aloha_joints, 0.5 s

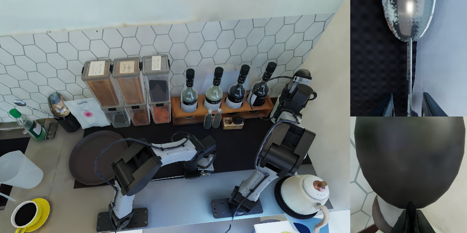R joints -40 103 64 25 -1 -9, 419 -574 217, 75 -61 -24, -59 -79 15, 7. L joints -60 111 71 -53 3 27, 156 -60 14, -6 2 -100, -100 -4 6, 27. Camera -126 10 888, 56 -3 -82, -10 -99 -3
[-1.056, 1.942, 1.240, -0.919, 0.046, 0.478, 0.28, -0.691, 1.793, 1.120, 0.428, -0.010, -0.159, 0.07]

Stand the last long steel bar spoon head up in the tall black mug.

[-1.060, 1.943, 1.233, -0.900, 0.046, 0.481, 0.28, -0.694, 1.850, 1.050, 0.549, -0.013, -0.160, 0.00]
